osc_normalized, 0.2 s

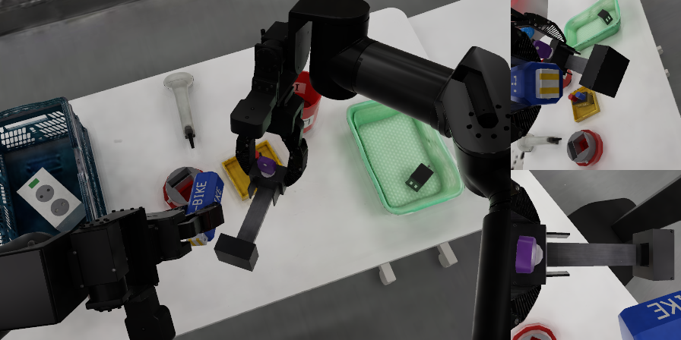R 443 -162 261, -44 20 -87, 64 75 -15, 61. L 384 -25 364, 33 -49 -81, 34 86 -38, 41. Camera 129 -21 1166, 34 -12 -93, -34 -94 0

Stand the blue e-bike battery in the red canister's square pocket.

[0.000, 0.000, 0.000, 0.000, 0.000, 0.000, 0.60, -0.008, 0.149, 0.048, -0.077, 0.132, 0.161, 1.00]
